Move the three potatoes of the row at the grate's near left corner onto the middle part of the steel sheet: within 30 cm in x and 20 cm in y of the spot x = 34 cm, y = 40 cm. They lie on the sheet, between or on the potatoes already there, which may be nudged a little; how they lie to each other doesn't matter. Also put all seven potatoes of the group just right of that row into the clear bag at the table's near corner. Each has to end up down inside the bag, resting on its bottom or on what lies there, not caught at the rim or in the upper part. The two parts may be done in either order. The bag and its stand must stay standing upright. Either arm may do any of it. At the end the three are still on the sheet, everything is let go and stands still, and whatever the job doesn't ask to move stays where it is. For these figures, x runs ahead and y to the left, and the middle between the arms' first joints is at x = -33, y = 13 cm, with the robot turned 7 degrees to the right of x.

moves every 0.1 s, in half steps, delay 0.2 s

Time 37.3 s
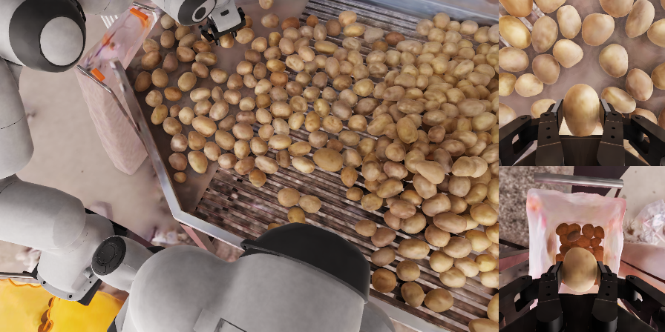C568 R461743259519597487491488401040e510586244 L488726441507599513409512459041e419609351

R472650490496510499490 L513564519503504497490
R472640490498508499490 L509548520505502497490
R474636491498506499490 L508536522505502497490
R474636491 L508528522505502497490
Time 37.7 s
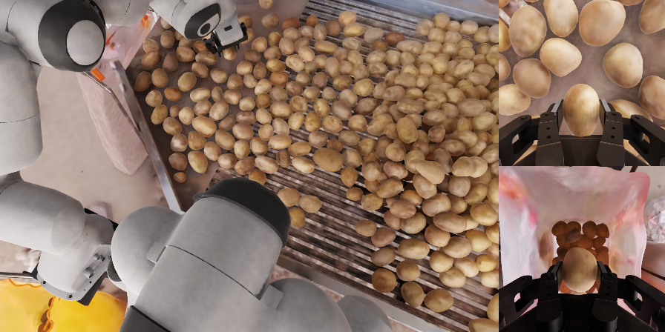C568 R460763258519597486488488401040e494599259 L489741442507599511409511461041e422618357

R476640491 L508526519
R476648491 L508526519
R479654488 L508516519
R480660486 L508504519
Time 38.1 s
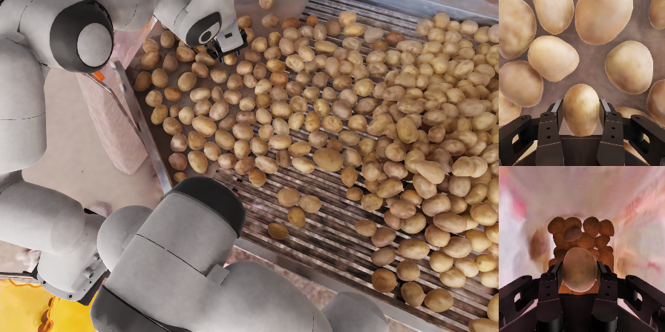C568 R459779257520597485488488402040e482613264 L489747442507599512408511462041e423621359

R481662485 L506496518
R481664485 L507496516
R482648488 L506498515505498497515
R483634489502506501490 L504498514503498497515
